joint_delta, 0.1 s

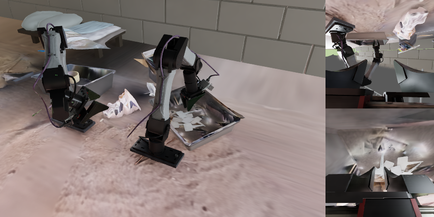R joints 2 108 69 -42 8 38, 342 -217 56, 16 -12 -98, -59 -81 0, 28. L joints -136 77 49 -82 -44 68, 2 35 197, 65 -34 -68, 51 86 6, 87. Camera -699 -635 790, 73 39 -56, 47 -88 -1

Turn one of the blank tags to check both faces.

R497523498495515509501
